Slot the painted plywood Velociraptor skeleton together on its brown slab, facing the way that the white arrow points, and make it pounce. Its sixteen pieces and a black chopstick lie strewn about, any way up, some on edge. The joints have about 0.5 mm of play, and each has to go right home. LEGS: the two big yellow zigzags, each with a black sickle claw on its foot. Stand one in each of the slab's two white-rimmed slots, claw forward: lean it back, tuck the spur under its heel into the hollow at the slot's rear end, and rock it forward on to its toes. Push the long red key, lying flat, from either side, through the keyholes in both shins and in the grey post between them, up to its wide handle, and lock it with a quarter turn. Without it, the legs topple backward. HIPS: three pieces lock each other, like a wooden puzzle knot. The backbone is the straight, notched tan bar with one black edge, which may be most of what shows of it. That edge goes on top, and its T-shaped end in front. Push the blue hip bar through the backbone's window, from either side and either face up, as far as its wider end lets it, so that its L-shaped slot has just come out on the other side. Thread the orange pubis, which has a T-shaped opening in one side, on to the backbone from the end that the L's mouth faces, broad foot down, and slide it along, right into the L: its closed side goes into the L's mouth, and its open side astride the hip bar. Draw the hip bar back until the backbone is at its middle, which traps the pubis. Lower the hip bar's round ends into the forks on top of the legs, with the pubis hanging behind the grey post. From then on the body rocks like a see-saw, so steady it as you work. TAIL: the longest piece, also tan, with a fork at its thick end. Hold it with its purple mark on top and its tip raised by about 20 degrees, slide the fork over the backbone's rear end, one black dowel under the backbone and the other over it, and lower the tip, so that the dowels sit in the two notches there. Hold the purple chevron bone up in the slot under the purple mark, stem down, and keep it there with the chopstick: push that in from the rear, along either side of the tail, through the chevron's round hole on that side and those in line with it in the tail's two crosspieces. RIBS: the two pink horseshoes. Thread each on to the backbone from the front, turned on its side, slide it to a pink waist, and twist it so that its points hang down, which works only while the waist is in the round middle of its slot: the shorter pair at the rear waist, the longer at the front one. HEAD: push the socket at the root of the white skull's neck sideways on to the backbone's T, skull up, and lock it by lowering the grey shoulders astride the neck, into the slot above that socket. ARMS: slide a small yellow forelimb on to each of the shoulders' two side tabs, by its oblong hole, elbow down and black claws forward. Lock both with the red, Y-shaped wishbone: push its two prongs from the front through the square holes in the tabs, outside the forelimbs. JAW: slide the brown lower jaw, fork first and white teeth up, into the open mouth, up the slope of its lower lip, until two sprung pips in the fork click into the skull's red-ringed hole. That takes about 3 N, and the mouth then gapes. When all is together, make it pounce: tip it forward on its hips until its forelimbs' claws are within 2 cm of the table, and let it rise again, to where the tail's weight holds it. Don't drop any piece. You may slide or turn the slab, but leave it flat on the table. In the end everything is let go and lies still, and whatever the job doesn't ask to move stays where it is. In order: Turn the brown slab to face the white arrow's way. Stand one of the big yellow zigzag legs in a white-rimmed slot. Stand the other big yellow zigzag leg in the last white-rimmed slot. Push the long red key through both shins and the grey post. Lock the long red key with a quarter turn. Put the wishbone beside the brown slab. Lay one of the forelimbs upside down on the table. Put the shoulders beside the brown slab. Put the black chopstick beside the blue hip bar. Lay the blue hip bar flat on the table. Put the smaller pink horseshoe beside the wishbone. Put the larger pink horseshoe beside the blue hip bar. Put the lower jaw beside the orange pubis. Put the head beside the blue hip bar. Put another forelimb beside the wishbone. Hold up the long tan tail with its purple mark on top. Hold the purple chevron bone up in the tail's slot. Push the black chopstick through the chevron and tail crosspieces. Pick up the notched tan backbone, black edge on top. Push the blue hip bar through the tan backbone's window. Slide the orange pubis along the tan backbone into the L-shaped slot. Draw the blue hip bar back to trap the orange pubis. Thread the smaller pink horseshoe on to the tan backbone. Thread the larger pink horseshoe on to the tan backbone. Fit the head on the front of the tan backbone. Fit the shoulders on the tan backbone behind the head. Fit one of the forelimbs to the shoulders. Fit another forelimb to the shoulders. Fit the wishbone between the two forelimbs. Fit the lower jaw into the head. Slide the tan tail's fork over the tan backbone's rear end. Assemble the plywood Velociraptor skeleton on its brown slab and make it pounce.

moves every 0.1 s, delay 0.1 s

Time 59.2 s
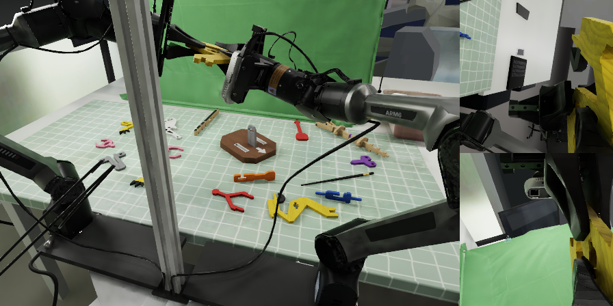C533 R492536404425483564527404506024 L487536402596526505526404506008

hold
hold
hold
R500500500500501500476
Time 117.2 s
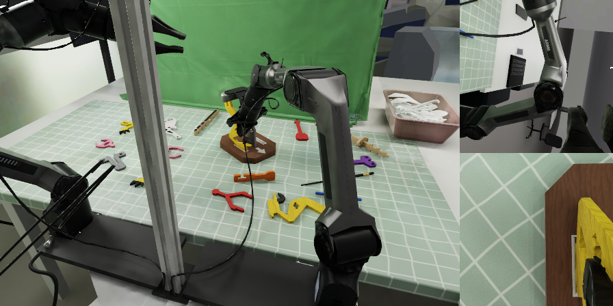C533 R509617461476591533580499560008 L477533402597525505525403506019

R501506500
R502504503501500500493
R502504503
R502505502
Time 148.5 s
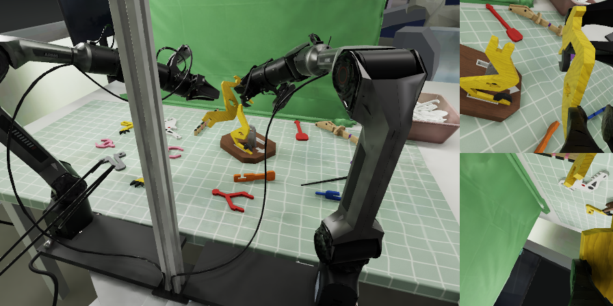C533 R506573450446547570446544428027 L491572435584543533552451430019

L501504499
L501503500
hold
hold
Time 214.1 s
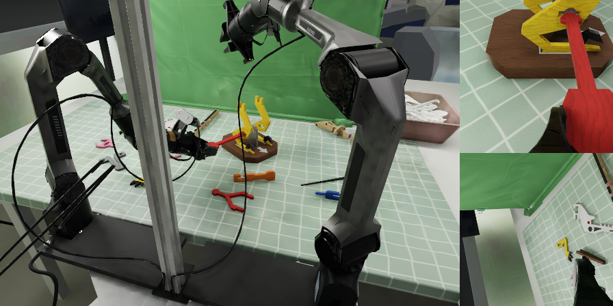C533 R496546450461553576535584459023 L486617441573545552559499419043

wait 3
L503499502
L505498504
L506498504
L508498506500499500490
L511498507
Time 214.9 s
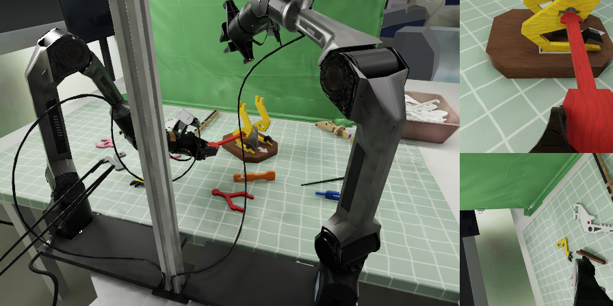C533 R496546450461553576535584459023 L486617441573544552559499419043

L511498507
L511497508
L511497508500498500490
L510497508
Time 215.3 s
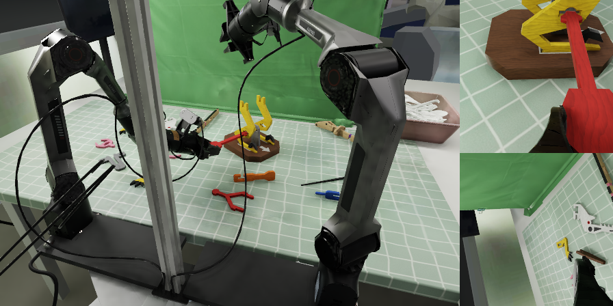C533 R496546450461553576535584459023 L489617442573545552559499419043

L510497508
L509497507
L508497507
L510497508499498500490
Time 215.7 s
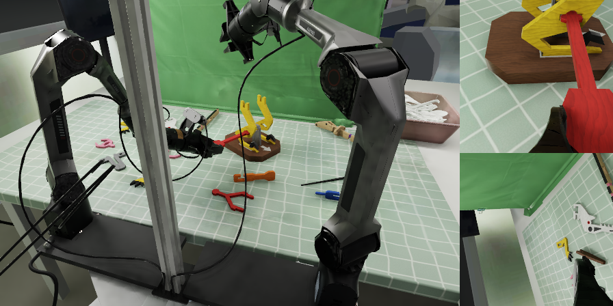C533 R496546450461553576535584459023 L491617443572545553560499420043

L511497508
L510496508
L510496508
L510496509
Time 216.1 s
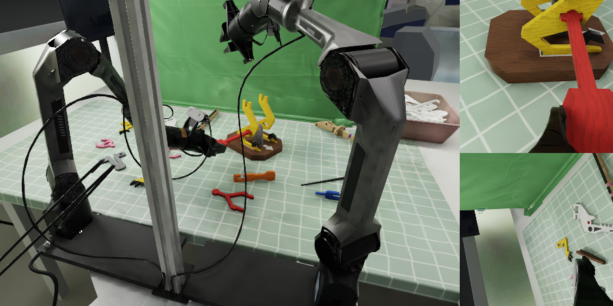C533 R496546450461553576535584459023 L493617445571546553560499420044

L510496509
L510496509
L510495510
L510495510501498500490
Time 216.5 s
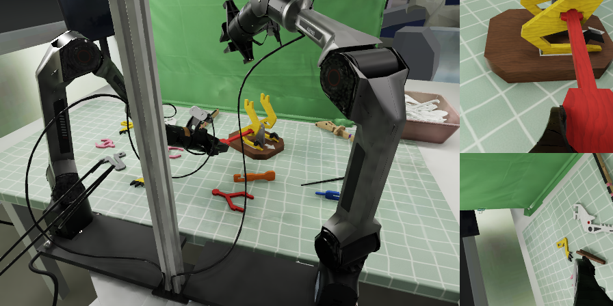C533 R496546450461553576535584459023 L495617446571546553561499420044

L511495510
L511495510
L510495510
L510495510
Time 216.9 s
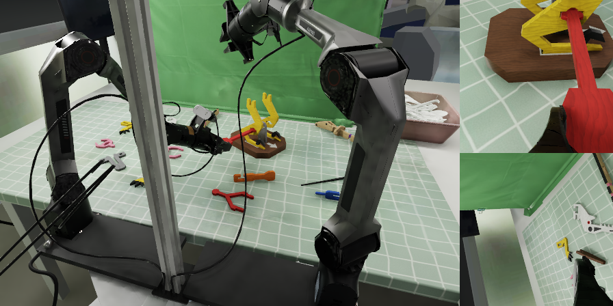C533 R496546450461553576535584459023 L497617447570547554561499421044

L510495510
L510495509
L511494509
L511494510
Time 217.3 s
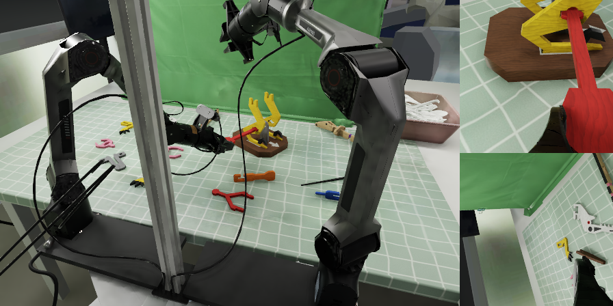C533 R496546450461553576535584459023 L499617449570547554561499421044

L500500500500500500490
L500500500
hold
hold
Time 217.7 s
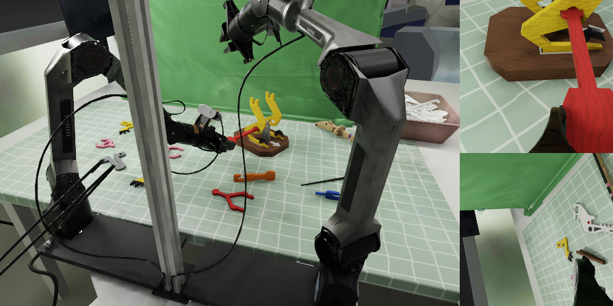C533 R496546450461553576535584459023 L499617449570547554561499421044

hold
L502499502
L504499505
L505498505
L506498507500500501490
L508497509
L508497508
L500500500
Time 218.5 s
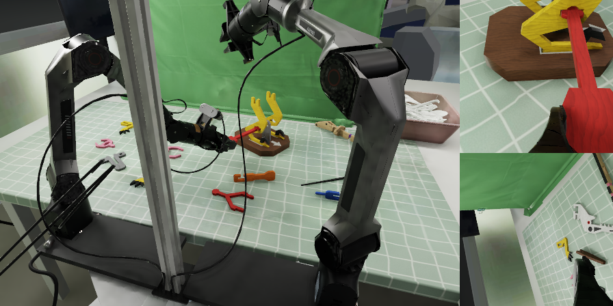C533 R496546450461553576535584459023 L500617450570548553561499421044

L500500500
hold
hold
hold
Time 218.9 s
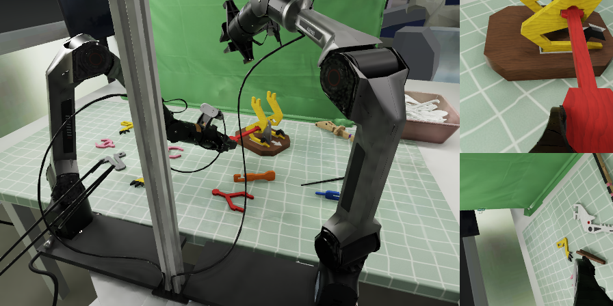C533 R496546450461553576535584459023 L501617451569548553561499421044

L502499503
L504499505499500501490
L505498505
L507498506
L508498507
L508498507
L509498508499500501490
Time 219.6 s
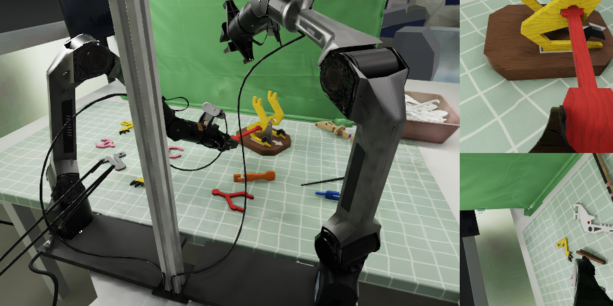C533 R496546450461553576535584459023 L502617451569549553561499421044

L509497509
L509497508
L509497508
L500500500
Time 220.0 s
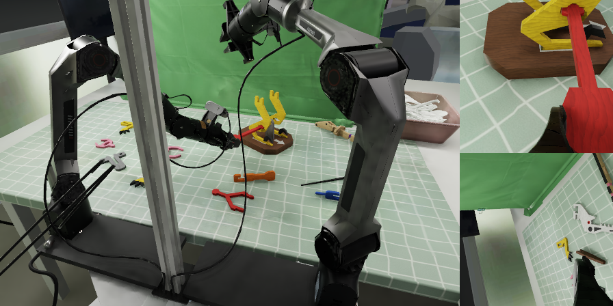C533 R496546450461553576535584459023 L504617453569551552561499421043

L500500500
hold
hold
hold
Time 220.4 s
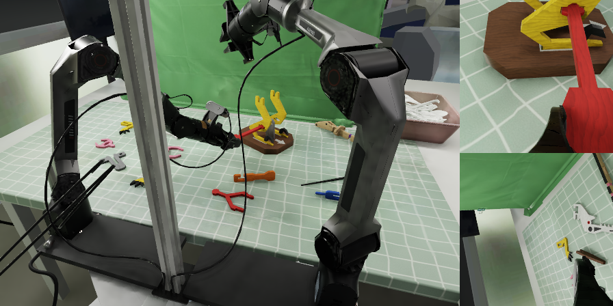C533 R496546450461553576535584459023 L504617453569550552561499421043

L503499501499499501490
L505498502
L506498503
L507498504498498501490
L509497505498497502490
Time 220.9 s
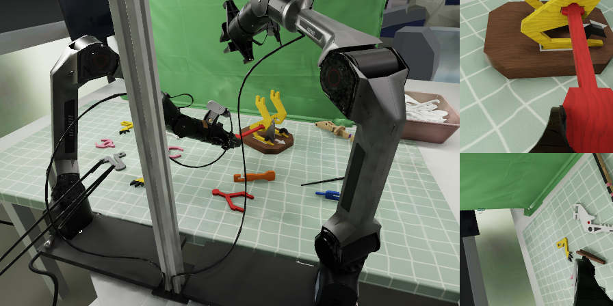C533 R496546450461553576535584459023 L504617453568551553562499421044

L508497505498497501490
L509497506498497501490
L510497506498498501490
L500500500500500500490
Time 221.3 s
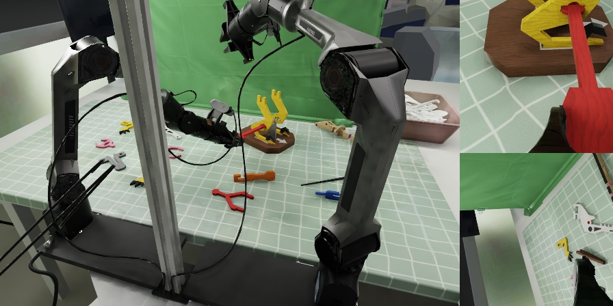C533 R496546450461553576535584459023 L506617454565553554564500423044

L500500500500500500490
hold
hold
hold
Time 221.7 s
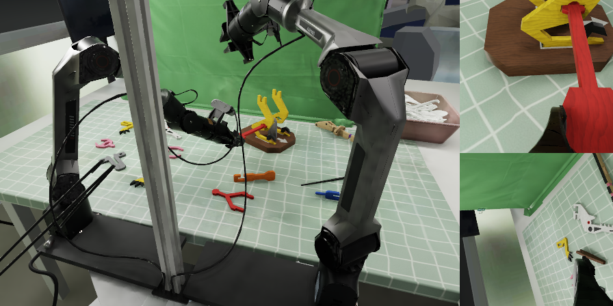C533 R496546450461553576535584459023 L507617454565554554564500423043

L502498499498499500490
L503497497497498501490
L502498498497498501490
L500500501
L499501502
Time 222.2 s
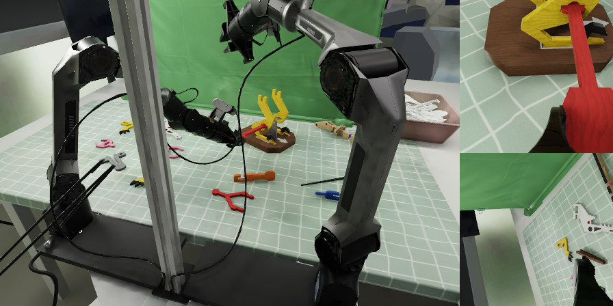C533 R496546450461553576535584459023 L507616454564555555565500424043

L498501503
L498500504
L498499504
L500498502
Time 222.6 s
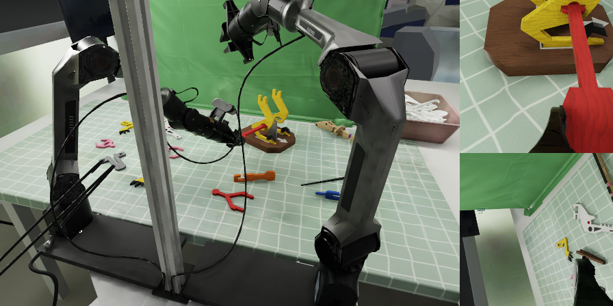C533 R496546450461553576535584459023 L507616454564555554565500424043

L502497501
L503498500
L504499499
L503500502
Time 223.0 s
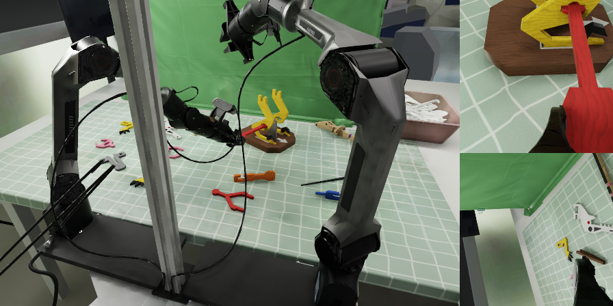C533 R496546450461553576535584459023 L507616454563555554565500424043

L503500505
L503500505
L502500504
L502500504
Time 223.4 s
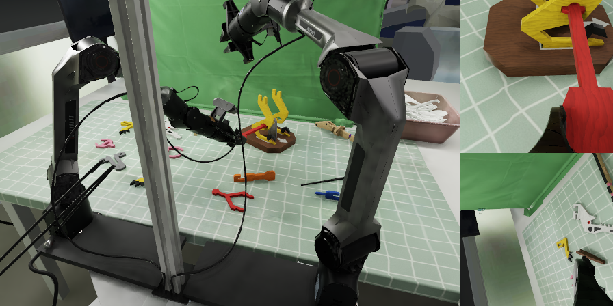C533 R496546450461553576535584459023 L508616454563556554565499424043

L502500504
L501500503
L501500503
L501500503
L501500503
L500500502
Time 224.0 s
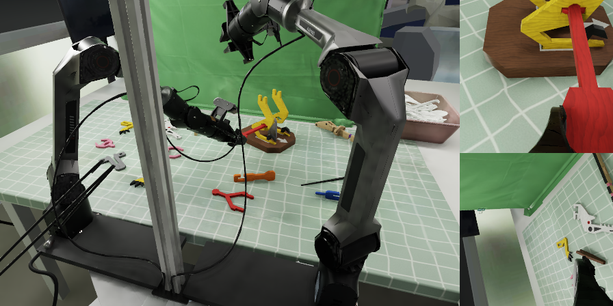C533 R496546450461553576535584459023 L508616455563556554565499424043

hold
hold
L500500502494500495490
L501500501489500490490
L500501501484500486490
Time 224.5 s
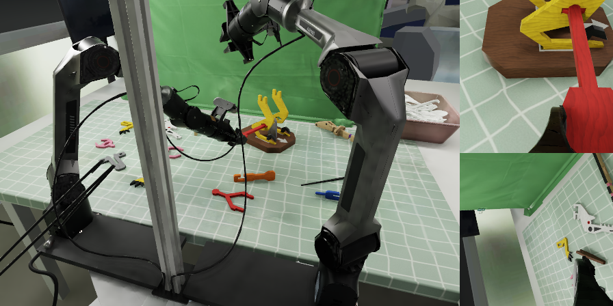C533 R496546450461553576535584459023 L508616455565555552565496424043

L501501499481500484490
L502502497480500483490
L504503494480500483490
L505504493481501484490
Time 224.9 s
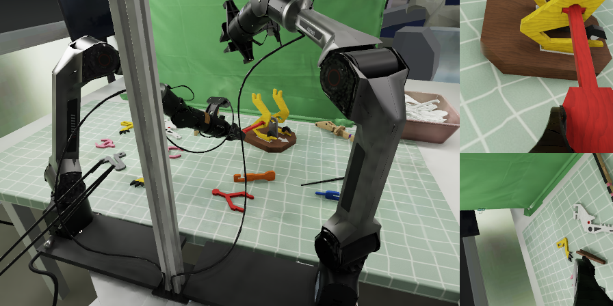C533 R496546450461553576535584459023 L507615458573553544563472428044

L505504491481502485490
L506504489482503485490
L507504487482503486490
L508504485483504485490
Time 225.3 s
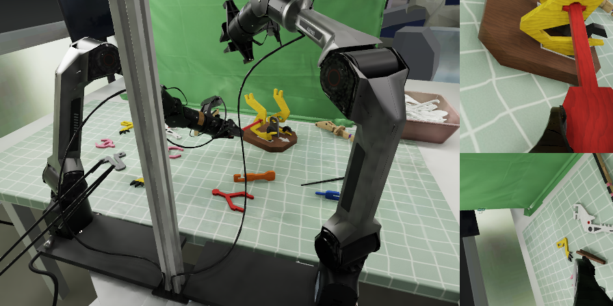C533 R496546450461553576535584459023 L506615460580547536559450437043

L509502484483504485490
L510501483488504489490
L511500482492505493490
L511500482496505496490
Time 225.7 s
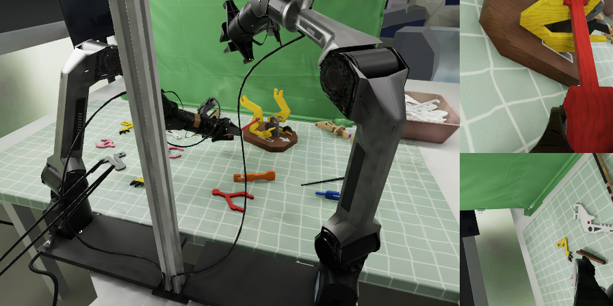C533 R496546450461553576535584459023 L506616461585542532553434446043

L511500482497505497490
L511500481498506498490
L511499481499506498490
L511499481499506498490
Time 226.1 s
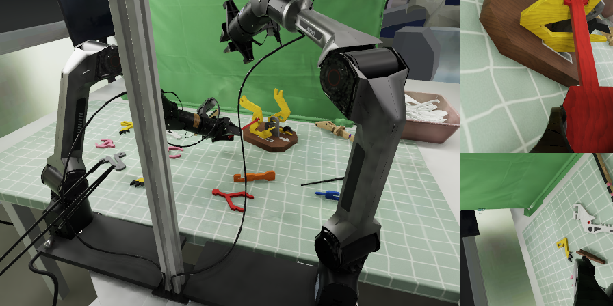C533 R496546450461553576535584459023 L506616461585541531552433447043

L511500481499506498490
L511500482499505498490
L511499482499505498515
L511499483500506498515
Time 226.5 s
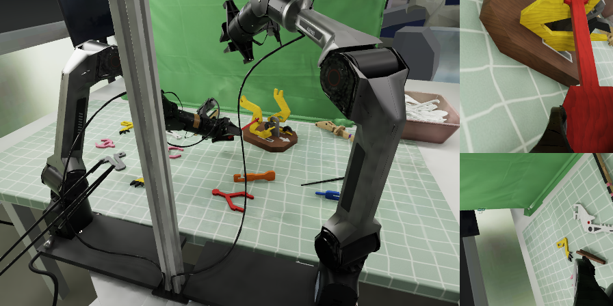C533 R496546450461553576535584459023 L506616460586541531552432448044

L510499483500505498513
L502498494
L499496499
L498495502
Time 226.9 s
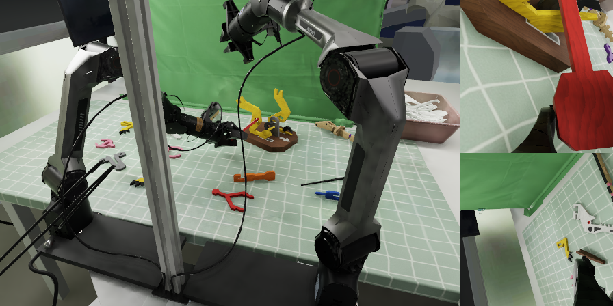C533 R496546450461553576535584459023 L509618455588541525548431446057

L499495504
L495495509506498504500
L492496513509496508500
L492497513510496509500
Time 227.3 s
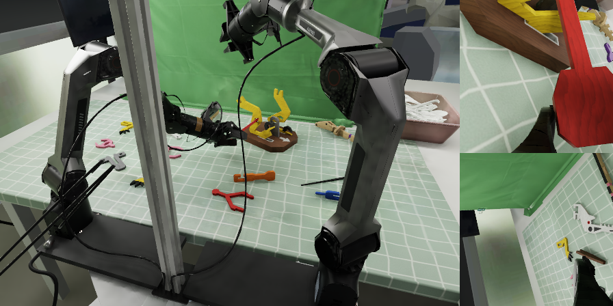C533 R496546450461553576535584459023 L509617455587541526549433444057

L495500508510497511500
L497501503511498512500
L498502502509498510500
L499501500510499510500
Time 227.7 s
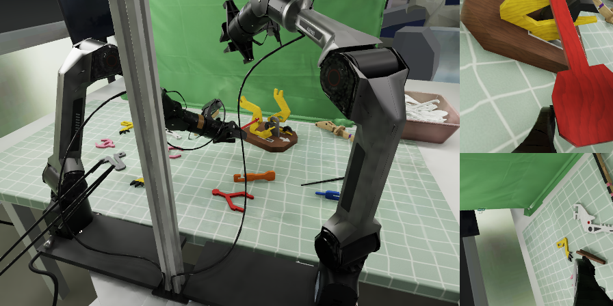C533 R496546450461553576535584459023 L508616456583546532555445437057

L498502499510499510500
L498502499509499510500
L496503501511499512500
L494504504513498515500
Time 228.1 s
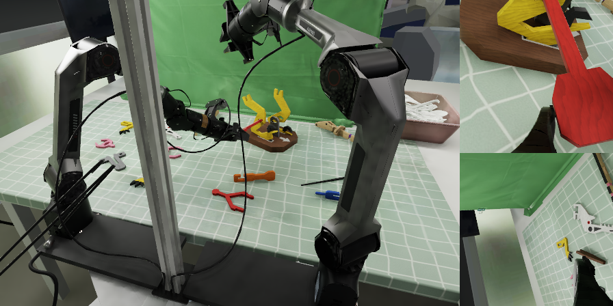C533 R496546450461553576535584459023 L510615454579549536558458430057

L494504505515497517500
L494504505516497518500
L494503506516497518500
L495502506516498517500
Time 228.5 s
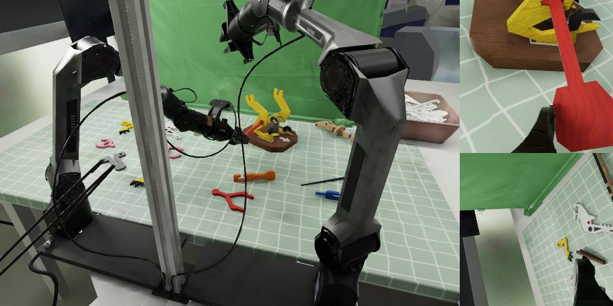C533 R496546450461553576535584459023 L509616454571554546563482424057

L496501505515498516500
L497501503515498515500
L498500503515498514500
L498501504514498514500
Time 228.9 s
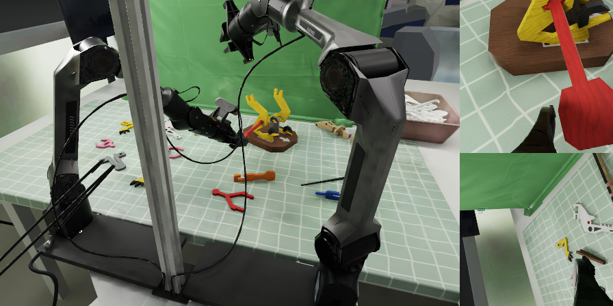C533 R496546450461553576535584459023 L508616454561555557564508424057

L498502504514499514500
L498504504514499514500
L499504503509499510500
L500504503504499505500
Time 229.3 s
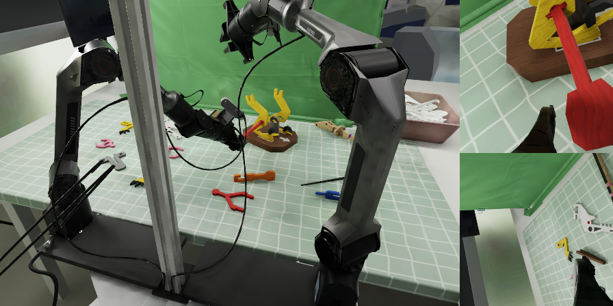C533 R496546450461553576535584459023 L507615455553552567562530428057

L501504502
L502504502
L502505502
L502505501
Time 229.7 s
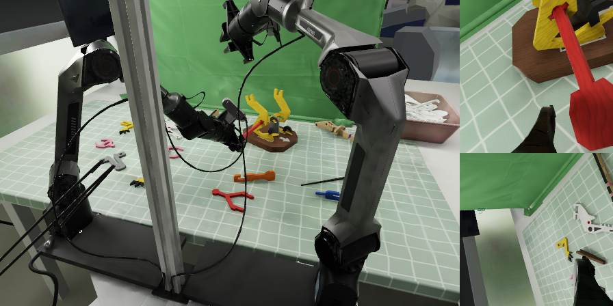C533 R496546450461553576535584459023 L507615455551552569561535429057

L501504501
L500503501
hold
hold
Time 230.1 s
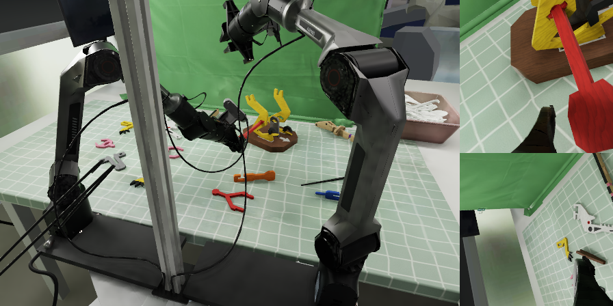C533 R496546450461553576535584459023 L508616455551552569561535429057

hold
L500501500499500500460
L499500500499500500460
L499500500500500500460
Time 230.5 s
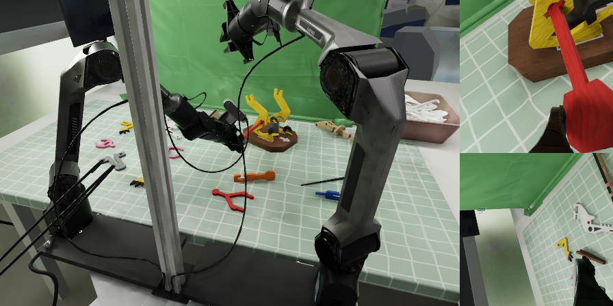C533 R496546450461553576535584459023 L508616455551553568561533428034

L499499501500500500475
L501501498500501500484
L503504495499502501486
L504504494499502501486
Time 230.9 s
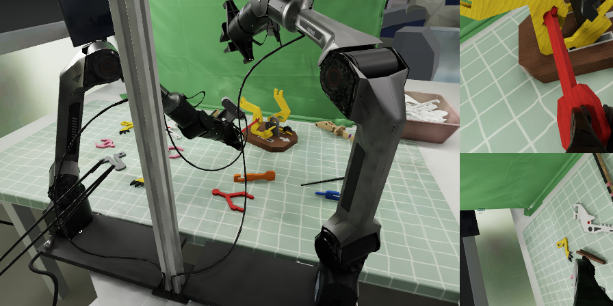C533 R496546450461553576535584459023 L507615457549551570564534431015

L504504494498503501486
L504504494498503501490
L504504494498503501490
L504504494
L504504495
L504503495
L504504494
L504504494
L504504495
L504504494499502501540
L504504494499502501540
L503503495499502501537
L502500498500501500518
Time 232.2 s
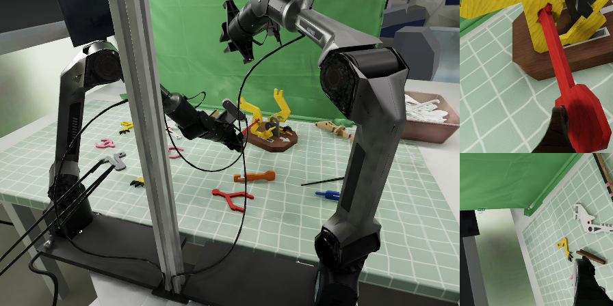C533 R496546450461553576535584459023 L507616456550553568562533429048

L501498499501501500505
L501498499
hold
hold
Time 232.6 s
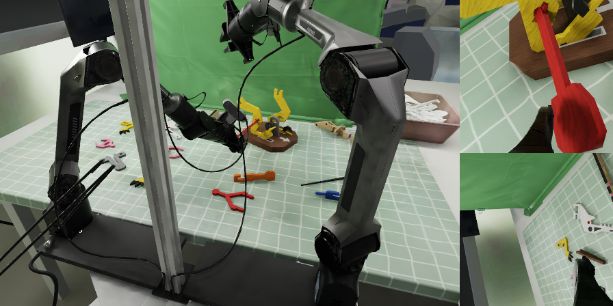C533 R496546450461553576535584459023 L508616456551553568561533428059

L497499506503497496500
L496499509505495492500
L494501511505494491500
L494503509504495493500
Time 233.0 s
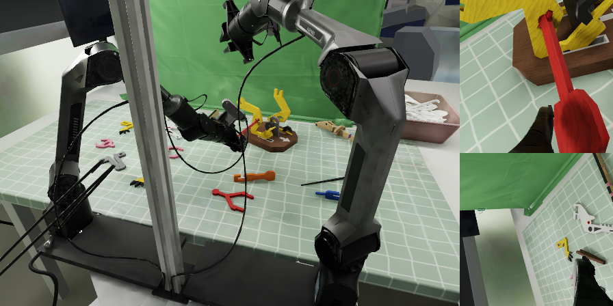C533 R496546450461553576535584459023 L508616457552549570565532431059

L494504509504495492500
L494505509505495491500
L493506509506494490500
L494505507500496488500
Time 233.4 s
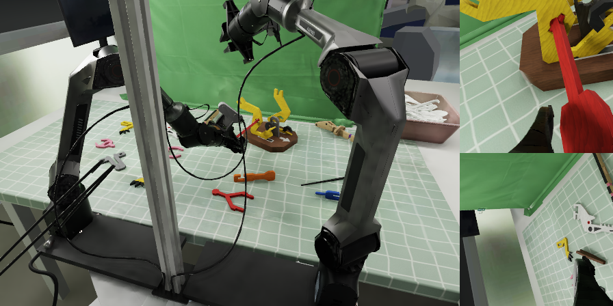C533 R496546450461553576535584459023 L508617459553540575570528435059

L495502505493498485500
L496501503488501484500
L496501503486501483500
L496500501485502483500
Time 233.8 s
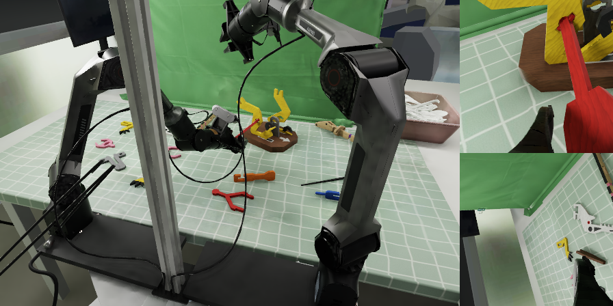C533 R496546450461553576535584459023 L507618460558537573575512435059

L497498500485502483500
L497498500485502483500
L497498500485502483500
L497498500486502483500
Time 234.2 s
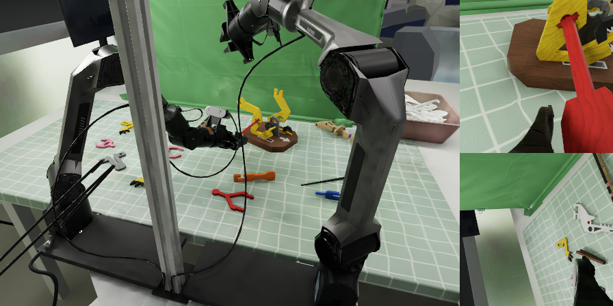C533 R496546450461553576535584459023 L507618460566537565573487433059

L497498500486502484500
L497497501487501484500
L497497501487501484500
L497497501487501484500
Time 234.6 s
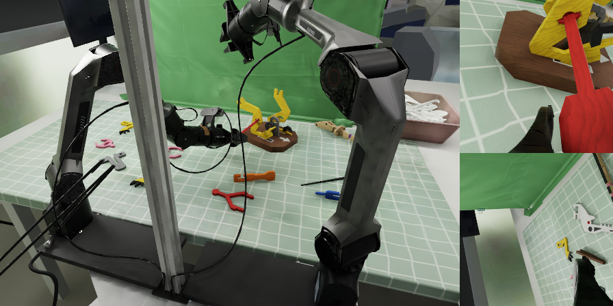C533 R496546450461553576535584459023 L507618459574535558568464436059

L497499501487502484500
L497501501487502484500
L497501500487502484500
L497501500487501484500
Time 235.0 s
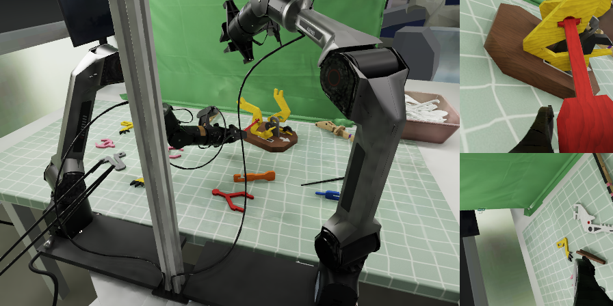C533 R496546450461553576535584459023 L508617460580529552558443442059

L497500500487501484500
L497500500491501489500
L497500500495500494500
L496501501
